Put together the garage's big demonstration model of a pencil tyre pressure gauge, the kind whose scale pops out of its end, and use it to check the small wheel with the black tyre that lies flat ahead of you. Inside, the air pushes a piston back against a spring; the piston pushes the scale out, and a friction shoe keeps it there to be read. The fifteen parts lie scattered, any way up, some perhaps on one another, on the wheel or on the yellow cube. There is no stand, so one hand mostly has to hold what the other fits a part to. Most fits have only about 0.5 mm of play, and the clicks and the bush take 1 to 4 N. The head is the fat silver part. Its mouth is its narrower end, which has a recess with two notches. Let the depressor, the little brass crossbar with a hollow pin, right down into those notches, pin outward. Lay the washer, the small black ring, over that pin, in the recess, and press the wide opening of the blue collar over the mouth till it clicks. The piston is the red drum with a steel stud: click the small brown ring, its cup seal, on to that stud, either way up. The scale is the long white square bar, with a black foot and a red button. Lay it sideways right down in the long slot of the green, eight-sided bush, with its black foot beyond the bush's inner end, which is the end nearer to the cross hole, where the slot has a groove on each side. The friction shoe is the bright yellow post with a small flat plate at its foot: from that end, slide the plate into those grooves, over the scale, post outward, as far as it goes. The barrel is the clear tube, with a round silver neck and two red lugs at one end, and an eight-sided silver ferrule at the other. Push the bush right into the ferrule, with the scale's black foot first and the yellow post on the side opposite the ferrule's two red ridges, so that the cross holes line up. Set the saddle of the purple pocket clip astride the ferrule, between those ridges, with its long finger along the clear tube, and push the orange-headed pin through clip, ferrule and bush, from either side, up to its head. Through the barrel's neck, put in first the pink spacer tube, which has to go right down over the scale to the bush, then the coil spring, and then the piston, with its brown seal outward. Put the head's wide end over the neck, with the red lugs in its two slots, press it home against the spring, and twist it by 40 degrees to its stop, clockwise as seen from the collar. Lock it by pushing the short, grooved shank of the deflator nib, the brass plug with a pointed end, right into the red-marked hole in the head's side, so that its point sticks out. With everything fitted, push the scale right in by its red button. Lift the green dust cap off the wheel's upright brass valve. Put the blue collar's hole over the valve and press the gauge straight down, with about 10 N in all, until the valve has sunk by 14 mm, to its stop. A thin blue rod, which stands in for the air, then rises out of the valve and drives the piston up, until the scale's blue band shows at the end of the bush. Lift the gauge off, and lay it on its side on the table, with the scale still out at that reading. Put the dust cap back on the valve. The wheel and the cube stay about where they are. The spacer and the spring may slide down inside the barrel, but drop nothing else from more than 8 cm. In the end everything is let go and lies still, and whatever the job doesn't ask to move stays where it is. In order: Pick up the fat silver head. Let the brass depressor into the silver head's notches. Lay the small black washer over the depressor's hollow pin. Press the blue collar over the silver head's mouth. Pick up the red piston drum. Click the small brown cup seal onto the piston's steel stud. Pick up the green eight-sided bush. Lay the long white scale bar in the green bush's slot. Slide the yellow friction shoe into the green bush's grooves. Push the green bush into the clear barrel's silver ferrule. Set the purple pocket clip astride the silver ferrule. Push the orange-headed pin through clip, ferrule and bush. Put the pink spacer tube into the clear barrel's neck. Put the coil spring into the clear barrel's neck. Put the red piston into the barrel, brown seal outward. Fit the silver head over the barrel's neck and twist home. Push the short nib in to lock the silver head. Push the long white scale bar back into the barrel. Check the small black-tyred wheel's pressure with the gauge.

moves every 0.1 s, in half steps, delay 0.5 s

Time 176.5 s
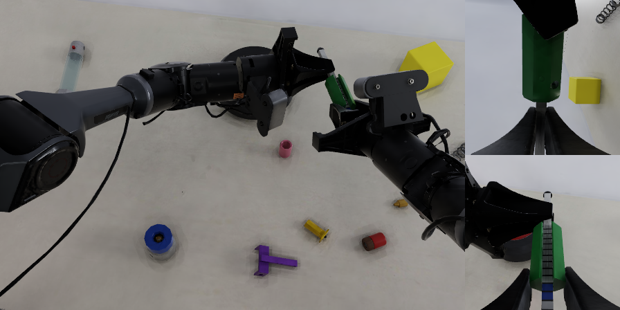C561 R542640348472551581596512526027 L540639365598510519491600497007

L504438497505500491500
L504440497504500489500
R500504498 L502442500504502489500
R502504498 L491442495504502489500
R500504498 L483442494504502489500
R500504498 L479440493504502489500
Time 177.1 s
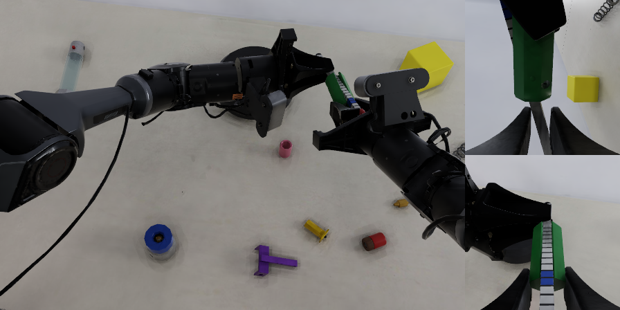C561 R542639349472550582596511526027 L540639365598511519490599498015

R504506497 L479440493504502489500
R504506497 L482440490504502487500
R504506497 L484436490506504487500
R500506498 L488426490508504485500
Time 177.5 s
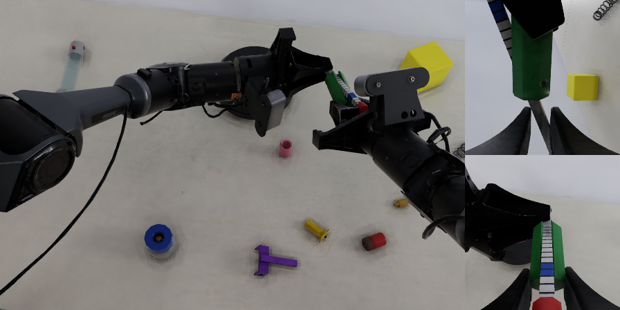C561 R542639349471549582596512527027 L538639365597511520489599498015

R500506498 L491420491508504483500
R500506498 L495420493508504483500
R500506498 L501420494508504483500
R500506498 L505422495508504485500
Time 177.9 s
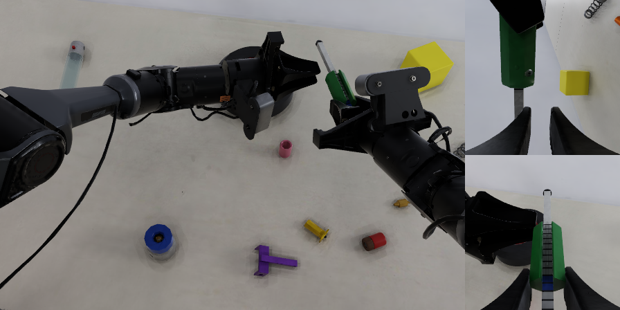C561 R542638349471549582596512526027 L534642365597514521487599496015

R500506498 L505422495508504485500
R500506498 L506424497506504485500
R500506498 L506434497506504485500
R500504498 L504456499502502490500
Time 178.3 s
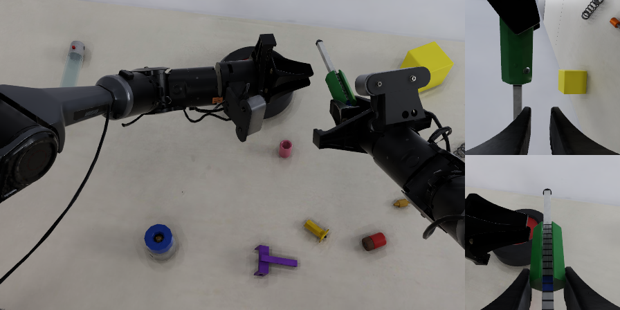C561 R542638349471549582596512526027 L532642364597514520487599497015

R500504498 L502476502
R500504498 L501492504
hold
hold
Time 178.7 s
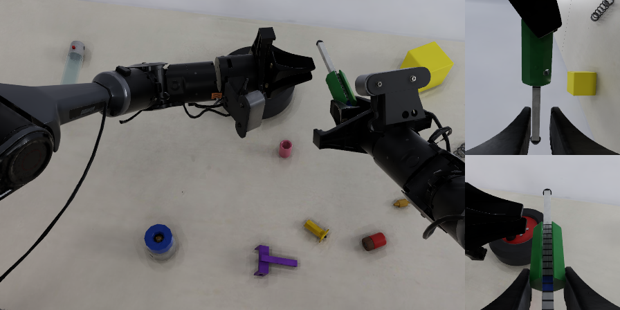C561 R542638349472549582596512526027 L533635363598509519491600499015

hold
hold
hold
hold
